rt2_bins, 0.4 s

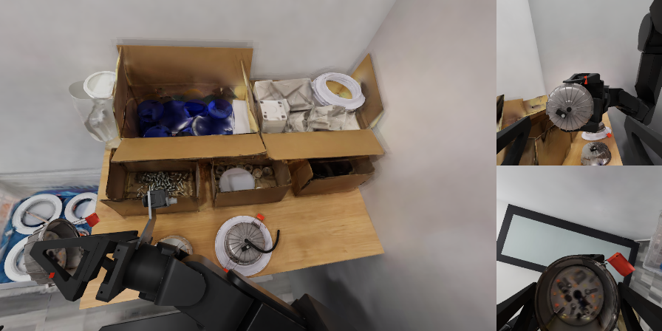R 318 41 164, 36 93 7, 28 -4 -96, 81. L 283 128 150, 9 -87 49, -95 -22 -22, 98. Camera 237 -144 503, 47 -19 -86, -14 -98 14

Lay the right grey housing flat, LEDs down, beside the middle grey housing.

0 120 133 123 136 131 131 151 128 128 128 128 128 128 3
